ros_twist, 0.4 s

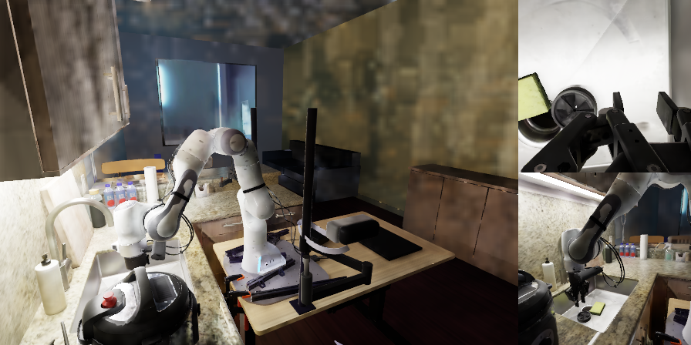R 503 115 179, -6 2 -100, 13 99 1, 36. Camera 448 1038 834, -40 -89 -24, -91 41 0

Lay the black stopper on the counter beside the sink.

twist: {linear: {x: 0.106, y: -0.092, z: -0.201}, angular: {x: -0.03, y: -0.08, z: 0.00}}
gripper: {position: 0.036}
